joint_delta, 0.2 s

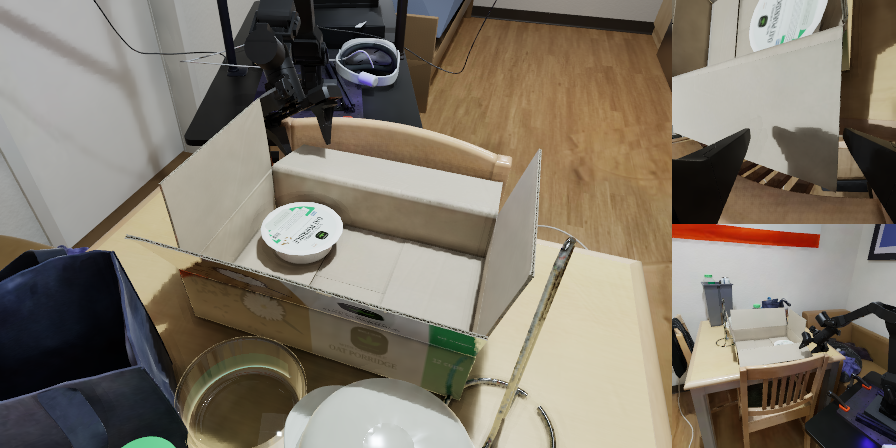R joints -7 105 69 -22 -24 22, 446 13 92, 53 34 -77, -23 -83 -52, 86. Camera 1230 71 562, -76 0 -65, 0 100 -1

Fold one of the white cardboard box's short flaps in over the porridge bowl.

R519498523475503504501
